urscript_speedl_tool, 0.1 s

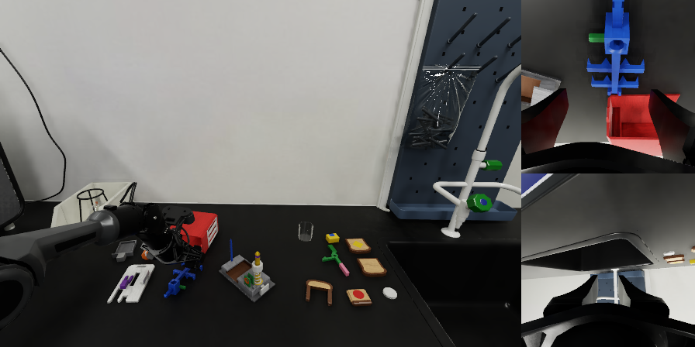R 389 428 160, 43 53 73, -86 -3 52, 25. L -201 463 506, 19 85 49, -95 4 29, 80. Camera 531, 0 39 92, 100 0 0

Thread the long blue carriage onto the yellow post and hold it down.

speedl(in_tool([0.000, 0.000, 0.000, 0.00, 0.00, 0.00]), a=5) # right
rq_move(182) # right
speedl(in_tool([0.008, 0.005, 0.008, -0.06, 0.02, 0.00]), a=5) # left
rq_move(15) # left
